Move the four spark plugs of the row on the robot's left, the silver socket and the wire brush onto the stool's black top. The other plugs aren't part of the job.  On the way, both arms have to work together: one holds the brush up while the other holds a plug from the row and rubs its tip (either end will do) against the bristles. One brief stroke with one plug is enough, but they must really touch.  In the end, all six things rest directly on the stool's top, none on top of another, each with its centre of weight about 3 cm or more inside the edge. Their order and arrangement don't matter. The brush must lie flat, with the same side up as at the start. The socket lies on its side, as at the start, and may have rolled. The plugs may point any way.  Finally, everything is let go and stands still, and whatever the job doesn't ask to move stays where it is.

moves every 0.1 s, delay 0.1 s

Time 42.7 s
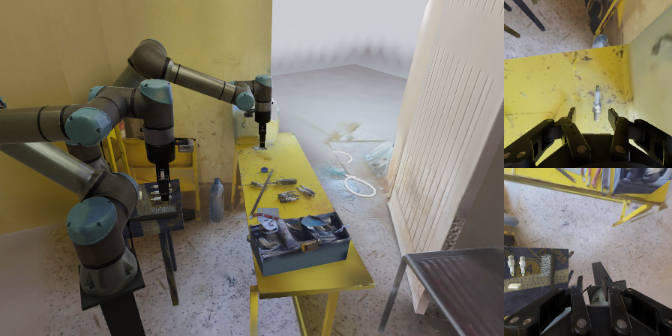C531 R439632441494600498527500404036 L514671601500600500503500600060

L497515500
L499512500
L499512500
L499508500
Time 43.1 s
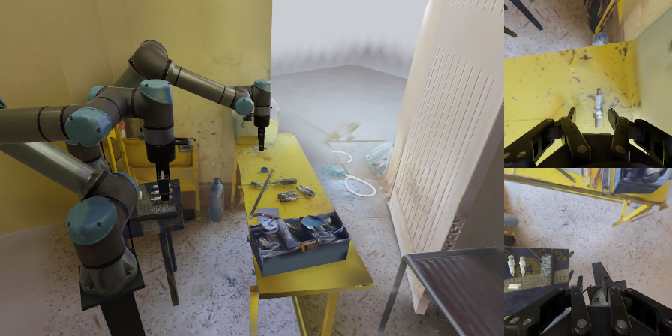C531 R439632441494600498527500404036 L513675601500600500503500600060

L499504500
hold
hold
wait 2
L499500499500500500460
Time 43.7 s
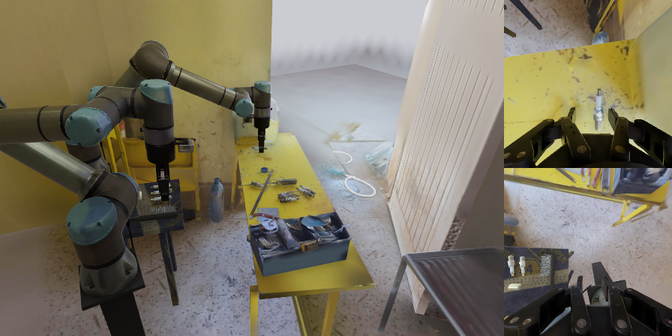C531 R439632441494600498527500404036 L513676601500600500503500600060

L499500499500500500460
L499500500500500500460
L501499500500500500460
L500499499500500500473
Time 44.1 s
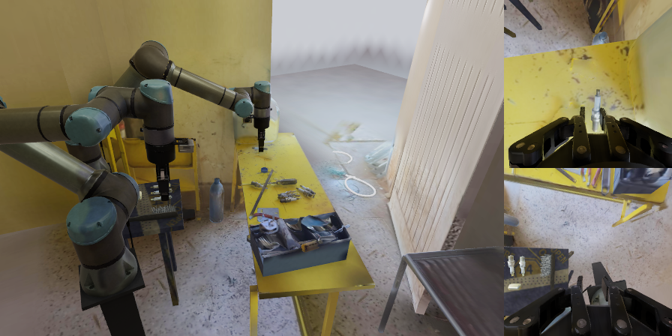C531 R439632441494600498527500404036 L513676601500600500503500600018

L500499499500500500483
L500499499500500500489
L500499499500500500489
L500488499500500500489
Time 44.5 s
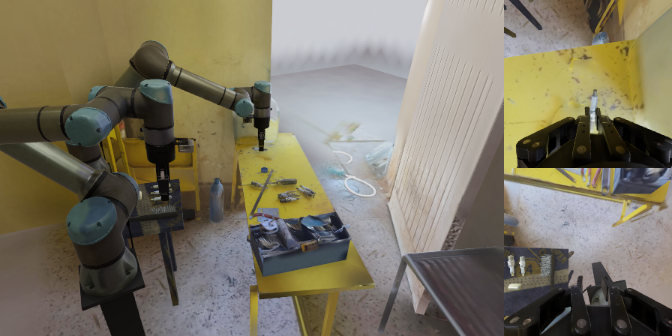C531 R439632441494600498527500404036 L513676601500600500503500600011

L500477499
L494463491
L487458484
L471467466
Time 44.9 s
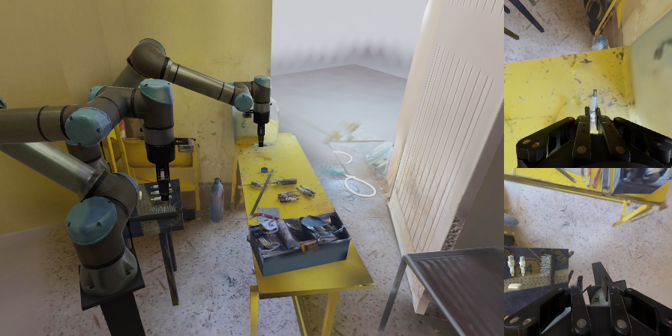C531 R439632441494600498527500404036 L511666599500600500503500600011

L461480454
L452492443500498500490
L450495442500496500490
L448499441500494500490
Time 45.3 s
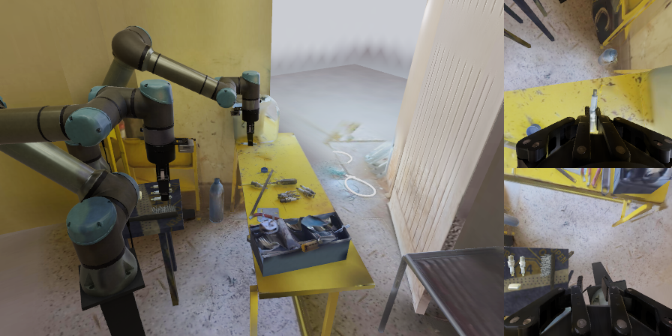C531 R439632441494600498527500404036 L495662581499600500501500600011

L449499441500494499490
L449499440500493499490
L449499440500493499490
L448499440500492500490
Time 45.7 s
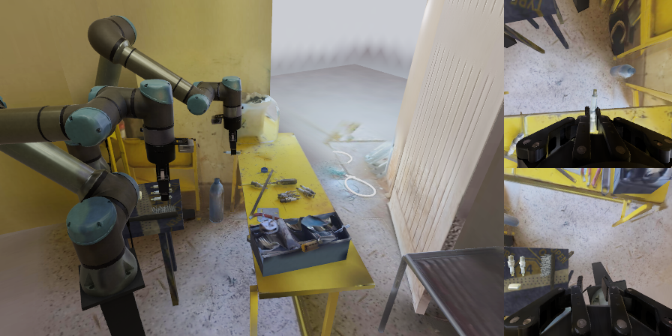C531 R439632441494600498527500404036 L477662559500600500493500600011

L448499441500492500490
L449499441500492500490
L449500441500493499490
L449500441500493499490
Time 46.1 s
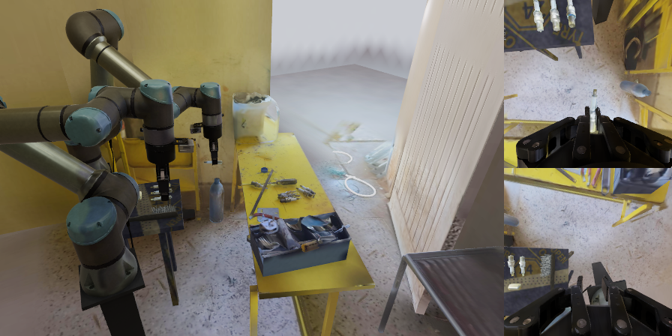C531 R439632441494600498527500404036 L458662537499600500483500599011

L448499441500493500490
L448499441500494500490
L448500441500495500490
L448501441500496499490
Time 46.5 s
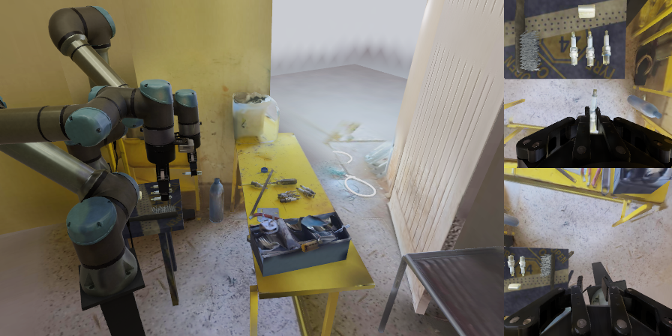C531 R439632441494600498527500404036 L439662516500600501475499597011

L448501441
L455511449
L462521457
L477533475
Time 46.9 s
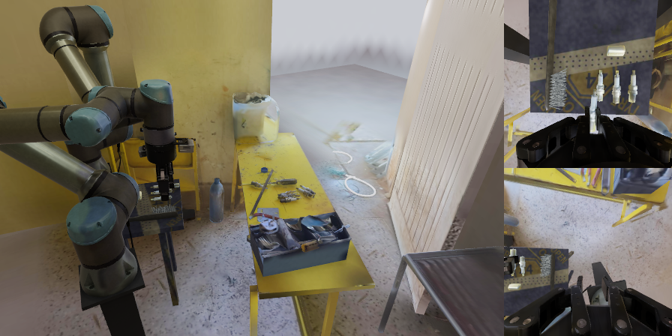C531 R439632441494600498527500404036 L423665497500600500473500596011

L487537486
L496531497
L498522498
L499510500
